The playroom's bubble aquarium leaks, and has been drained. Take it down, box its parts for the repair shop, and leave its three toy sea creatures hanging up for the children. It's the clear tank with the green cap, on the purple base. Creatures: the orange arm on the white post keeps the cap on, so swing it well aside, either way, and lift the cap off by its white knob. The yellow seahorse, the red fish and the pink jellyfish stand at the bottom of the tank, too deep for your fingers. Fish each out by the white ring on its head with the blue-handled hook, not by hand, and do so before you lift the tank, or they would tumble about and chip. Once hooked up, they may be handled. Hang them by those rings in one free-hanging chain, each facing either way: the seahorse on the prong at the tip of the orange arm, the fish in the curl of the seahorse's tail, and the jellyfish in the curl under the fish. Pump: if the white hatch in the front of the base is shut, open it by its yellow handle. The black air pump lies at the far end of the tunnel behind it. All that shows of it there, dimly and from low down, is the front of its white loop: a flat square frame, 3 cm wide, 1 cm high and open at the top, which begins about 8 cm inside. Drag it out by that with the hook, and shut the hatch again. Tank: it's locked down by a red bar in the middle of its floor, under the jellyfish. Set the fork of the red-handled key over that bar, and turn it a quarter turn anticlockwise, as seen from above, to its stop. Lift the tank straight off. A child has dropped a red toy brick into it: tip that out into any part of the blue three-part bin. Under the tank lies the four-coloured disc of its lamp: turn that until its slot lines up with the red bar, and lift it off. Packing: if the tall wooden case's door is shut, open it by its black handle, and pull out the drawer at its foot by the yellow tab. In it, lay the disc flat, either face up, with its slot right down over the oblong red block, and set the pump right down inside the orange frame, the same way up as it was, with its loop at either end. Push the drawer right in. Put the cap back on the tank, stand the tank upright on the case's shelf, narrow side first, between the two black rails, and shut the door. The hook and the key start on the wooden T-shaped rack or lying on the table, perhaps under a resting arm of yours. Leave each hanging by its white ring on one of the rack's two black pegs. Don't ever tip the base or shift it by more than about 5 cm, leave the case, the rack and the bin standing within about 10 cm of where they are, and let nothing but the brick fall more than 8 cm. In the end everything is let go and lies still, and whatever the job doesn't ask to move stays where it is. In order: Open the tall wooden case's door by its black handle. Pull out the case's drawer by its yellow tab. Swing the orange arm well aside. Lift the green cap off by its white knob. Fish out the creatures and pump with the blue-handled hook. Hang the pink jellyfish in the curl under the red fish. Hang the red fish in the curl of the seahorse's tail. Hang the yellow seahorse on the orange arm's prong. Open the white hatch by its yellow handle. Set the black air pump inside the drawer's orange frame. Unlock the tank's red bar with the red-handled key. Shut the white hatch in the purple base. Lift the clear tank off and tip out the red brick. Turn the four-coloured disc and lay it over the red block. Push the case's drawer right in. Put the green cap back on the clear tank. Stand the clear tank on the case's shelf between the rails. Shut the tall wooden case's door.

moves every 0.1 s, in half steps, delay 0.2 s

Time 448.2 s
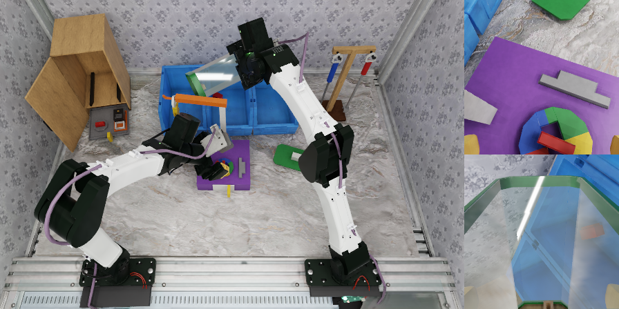C561 R503676426471570566542571443076 L491711365566569529537504407075

R544362504553506475490 L492522482488502505500
R553358504558506475490 L492522482490502506500
R563356503560506474490 L492522482490502506500
R581356495563506466490 L492522482490502506500
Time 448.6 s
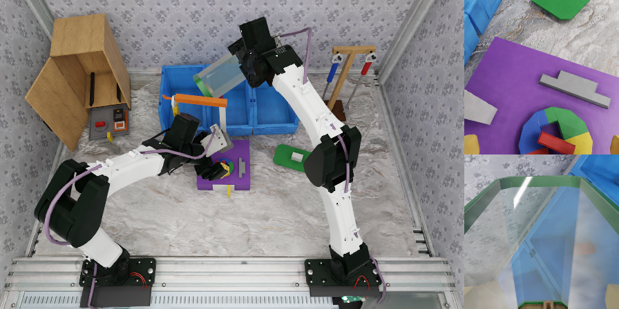C561 R507671424478566572554569452076 L491711365566569529537504407075

R568358501557508477490 L494520483490502506500
R551360511551510487490 L494520483490502506500
R564358513554512485490 L493520484491502504500
R585362504557512477490 L493518484491502504500
